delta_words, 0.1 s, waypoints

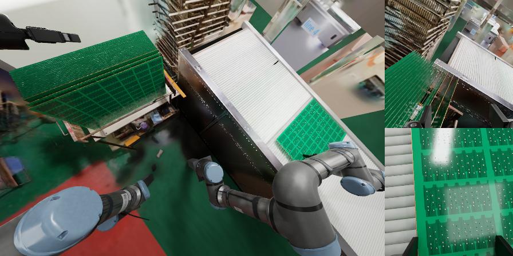R 856 647 -26, -13 96 27, 84 -4 54, 88. L -354 346 392, 71 41 57, 71 -48 -52, 70. Camera 674, 16 96 25, 99 -16 0

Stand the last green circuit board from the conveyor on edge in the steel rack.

R right 2 up 8 away 4 tipaway 5 ccw 1 tipleft 1 close 1 L right 3 up 8 away 8 tipnear 1 ccw 4 tipright 6 close 1
